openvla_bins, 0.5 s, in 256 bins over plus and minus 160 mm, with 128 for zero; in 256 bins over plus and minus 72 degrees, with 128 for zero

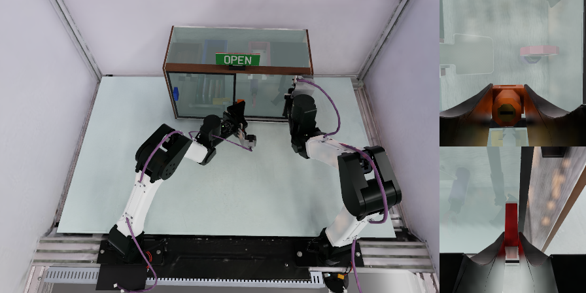R 249 -167 998, 7 -76 65, 100 5 -5, 12. L 85 -146 1072, 77 -55 32, 1 51 86, 32. Camera 955, -2 -51 -86

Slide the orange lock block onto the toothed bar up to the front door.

147 129 127 127 130 130 0 124 128 129 128 127 127 0
